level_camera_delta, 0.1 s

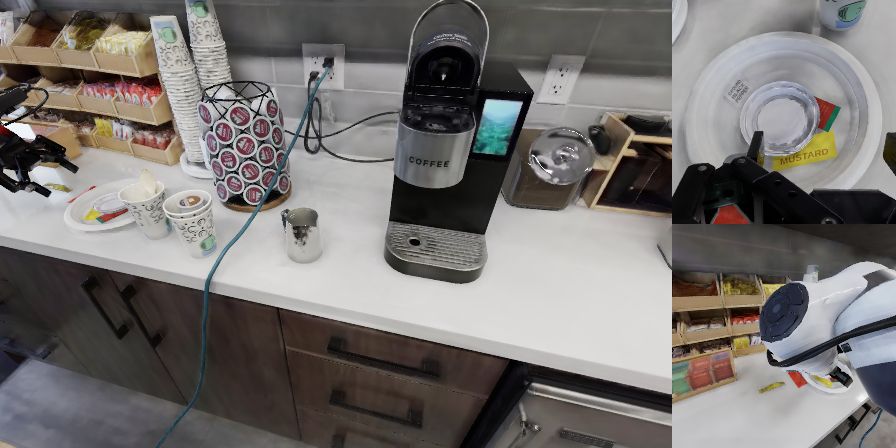R -624 382 659, 70 71 1, -10 11 -99, 88. Camera 478, 0 61 79, 100 0 0

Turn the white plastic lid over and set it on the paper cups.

R498535544488485490500
